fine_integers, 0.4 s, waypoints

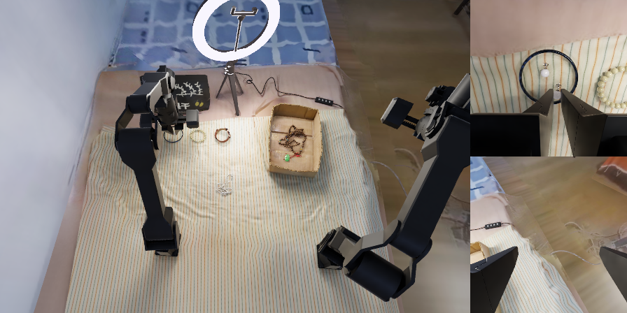R 271 -387 301, 63 -36 -69, -47 -88 3, 86. L 372 278 31, 0 0 -100, 15 -99 0, 6. Camera -138 40 831, 47 2 -88, 7 -100 2
27113,-38650,30100,26260,-6430,11168,8600,37227,27777,3090,31320,2301,73,559

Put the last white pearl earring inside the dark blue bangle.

27093,-38651,30106,26258,-6436,11167,8600,37599,27827,1843,31320,2327,118,0
